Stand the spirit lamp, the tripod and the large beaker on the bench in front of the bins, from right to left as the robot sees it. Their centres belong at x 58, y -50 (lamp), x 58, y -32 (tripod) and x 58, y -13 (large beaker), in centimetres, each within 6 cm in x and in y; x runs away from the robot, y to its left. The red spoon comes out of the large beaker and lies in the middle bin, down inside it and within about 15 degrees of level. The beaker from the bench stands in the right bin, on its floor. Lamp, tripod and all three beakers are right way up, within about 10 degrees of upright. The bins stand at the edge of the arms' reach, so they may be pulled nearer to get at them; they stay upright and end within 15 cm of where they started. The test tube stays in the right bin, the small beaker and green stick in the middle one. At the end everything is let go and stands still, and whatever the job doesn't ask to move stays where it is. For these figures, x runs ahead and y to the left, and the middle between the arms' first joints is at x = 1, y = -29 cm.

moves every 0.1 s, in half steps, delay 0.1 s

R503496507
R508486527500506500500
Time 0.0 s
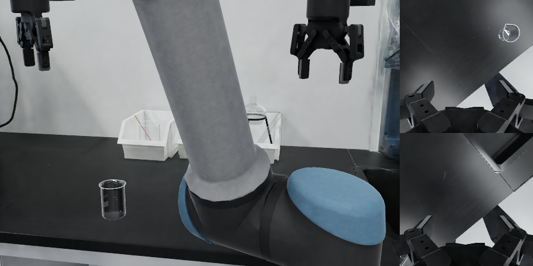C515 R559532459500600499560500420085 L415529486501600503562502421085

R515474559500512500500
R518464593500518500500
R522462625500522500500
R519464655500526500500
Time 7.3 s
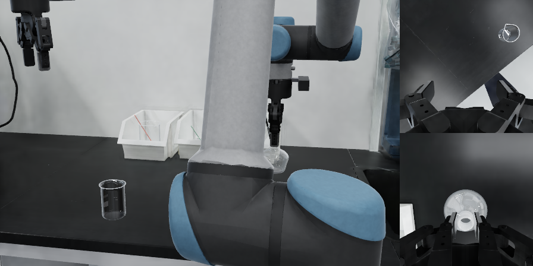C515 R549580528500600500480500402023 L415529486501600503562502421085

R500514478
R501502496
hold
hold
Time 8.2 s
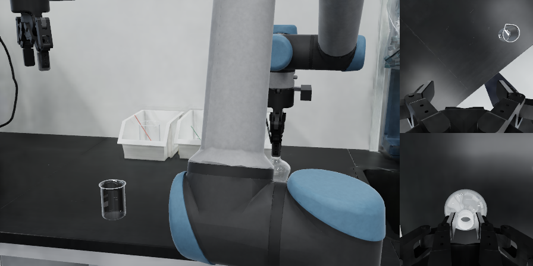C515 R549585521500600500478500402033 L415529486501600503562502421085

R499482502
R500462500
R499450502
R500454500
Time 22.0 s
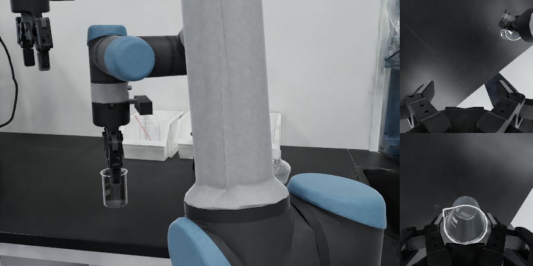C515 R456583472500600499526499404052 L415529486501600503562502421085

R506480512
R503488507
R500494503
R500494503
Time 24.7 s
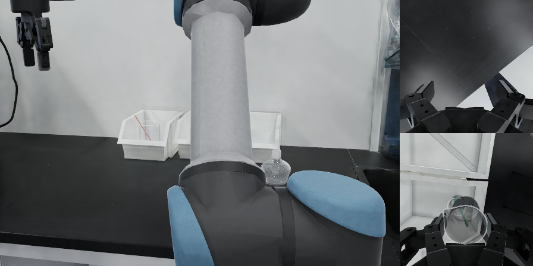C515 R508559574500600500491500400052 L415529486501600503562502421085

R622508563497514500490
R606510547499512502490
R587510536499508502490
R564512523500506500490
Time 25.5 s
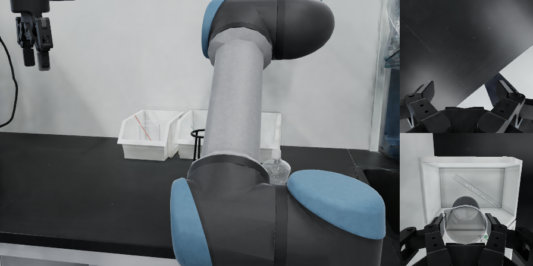C515 R539559590500600501480501402052 L415529486501600503562502421085

R500510500
R500510500
R500506500
R500506500
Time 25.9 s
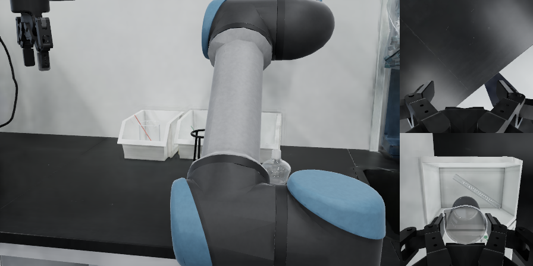C515 R539559590500600500480500402052 L415529486501600503562502421085

R500504500
hold
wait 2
R501506498
R507518493
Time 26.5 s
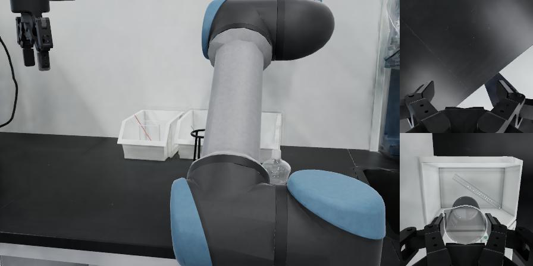C515 R539560590500600500480500402052 L415529486501600503562502421085

R515534481
R522544469
R523554453
R523558443
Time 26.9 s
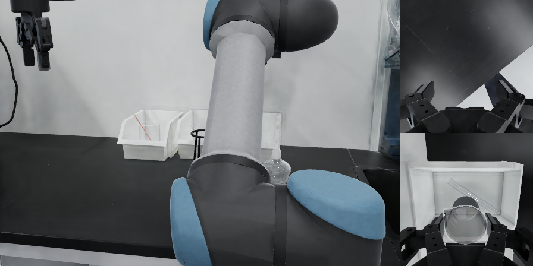C515 R542567586500600499480499402052 L415529486501600503562502421085

R520558433
R517550434
R512540440
R507522459
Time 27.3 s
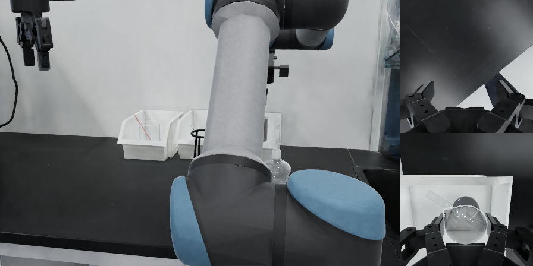C515 R546579574500600499480499402052 L415529486501600503562502421085

R503504482
R501494496
R500492500
R500494500
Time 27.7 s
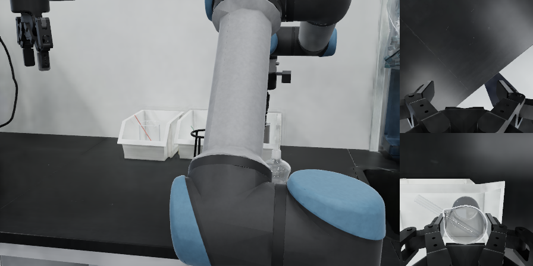C515 R546582571500600499480499402052 L415529486501600503562502421085

R500492500
R500492500
R500494500
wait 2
R500516500
R500550500
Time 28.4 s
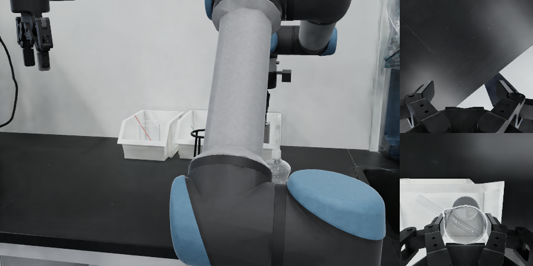C515 R546581571500600500480500402052 L415529486501600503562502421085

R500566500
R500548500
R500522500
R498508499
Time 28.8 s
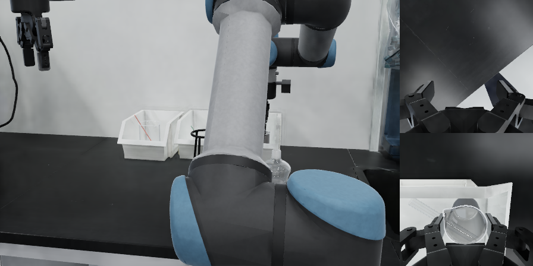C515 R546588571500600501480501402052 L415529486501600503562502421085

R498508499
R498508499
R498508499
R498506499
R498504499
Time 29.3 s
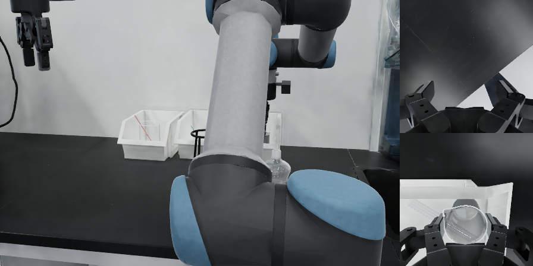C515 R546589571500600500480500402052 L415529486501600503562502421085

hold
hold
R500502500500500500514
R500502500500500500511
R500500500500500500511
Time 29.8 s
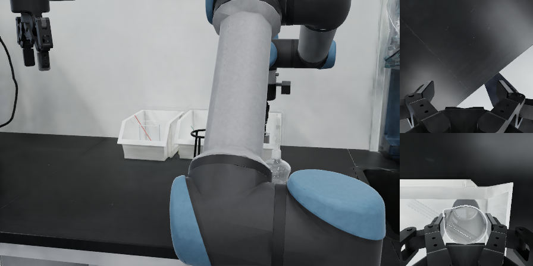C515 R546589571500600500480500402054 L415529486501600503562502421085

R500500500500500500508
R500474500
R500448500
R500406500
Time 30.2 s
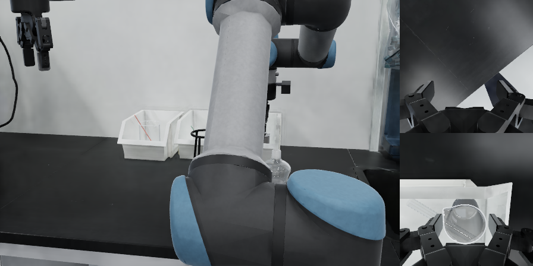C515 R546588571500600500480500402063 L415529486501600503562502421085

R502382501
R513380482500500500522
R525394461500500500522
R543408432503500500521
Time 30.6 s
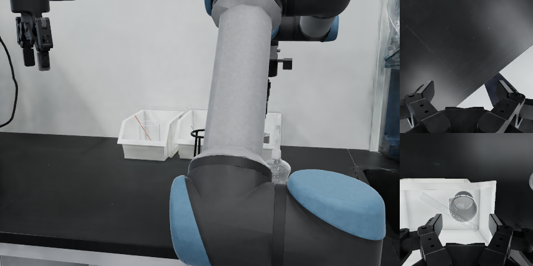C515 R547570569500600499480499402070 L415529486501600503562502421085

R553410417503500500509
R558412406
R558412406
R559414405
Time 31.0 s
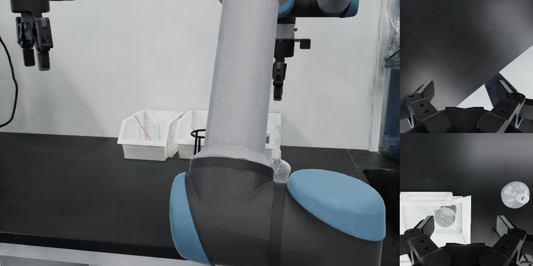C515 R556556554500600499480499402085 L415529486501600503562502421085

R559414405
R558414404
R557416405
R555420407
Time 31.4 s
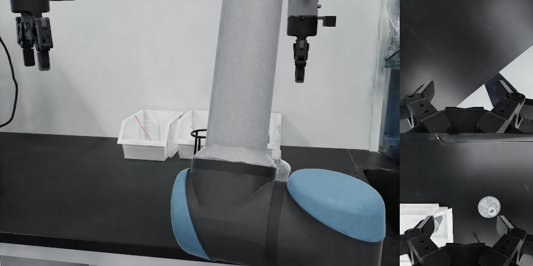C515 R566541537500600499480499402085 L415529486501600503562502421085

R553422410
R542438429
R531452449
R516476474
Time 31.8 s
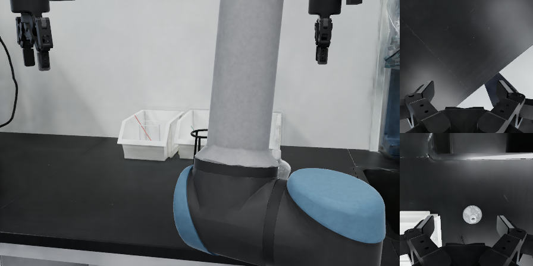C515 R575529523500600499480499402085 L415529486501600503562502421085

R506486487
R500496497
R501494498
R501494498
R501494498
R501494498
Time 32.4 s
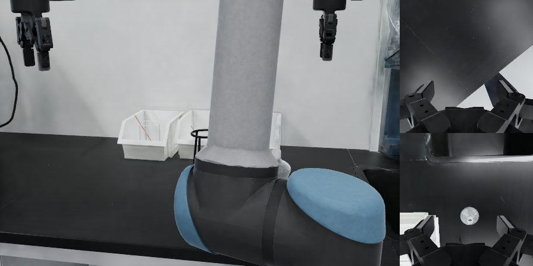C515 R576528520500600499480499402085 L415529486501600503562502421085

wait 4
L503498507
L514494525500506500500
L533486555500514500500
L550482586500522500500
